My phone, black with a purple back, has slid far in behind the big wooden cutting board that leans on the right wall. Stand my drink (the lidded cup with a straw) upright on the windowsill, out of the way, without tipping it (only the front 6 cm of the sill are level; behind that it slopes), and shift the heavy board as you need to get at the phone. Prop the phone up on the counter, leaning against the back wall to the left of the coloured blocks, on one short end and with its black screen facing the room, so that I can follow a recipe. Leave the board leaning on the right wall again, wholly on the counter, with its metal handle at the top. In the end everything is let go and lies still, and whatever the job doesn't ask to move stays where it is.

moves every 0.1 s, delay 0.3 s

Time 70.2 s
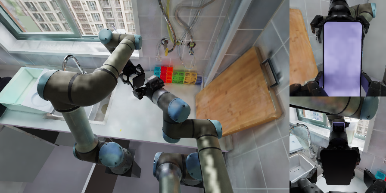C558 R485654370453542577585499553087 L481667376551526418415500447072

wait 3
R497502503
R495503506
R494504507
R495503507
R495502506
R496503506
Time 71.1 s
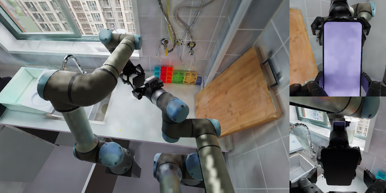C558 R483655371453542577585499553087 L481667376551526418415500447072

R497502505
R497502505
R497502505
R497501505
R498501505
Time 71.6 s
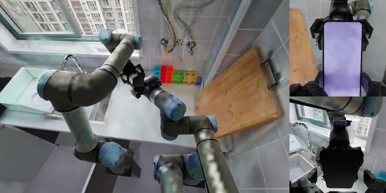C558 R482657374453542577585499553087 L481667376551526418415500447072

R498501504
R498501504
R498500503
R499500503
R499500503
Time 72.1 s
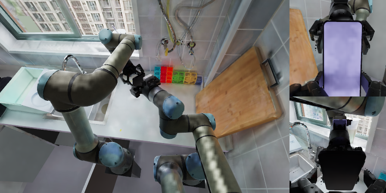C558 R481657375453542577585499553087 L481667376551526418415500447072

R499501503
R498501503
R499500503
R499500503
R499500503
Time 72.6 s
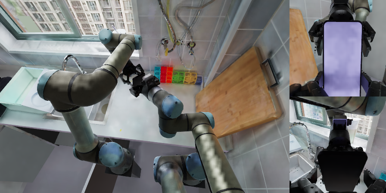C558 R480658376453542577585499553087 L481667376551526418415500447072

R499501503
R498501503
R499500503
R498500503
R499500503
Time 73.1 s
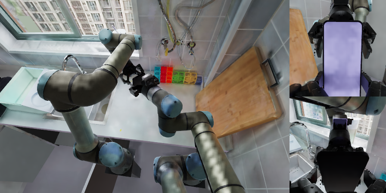C558 R479659377453542577585499553087 L481667376551526418415500447072

R499500502500500500460
R500499501500500500460
R500499501500500500460
R500499500500499501460
R500499500500499501460
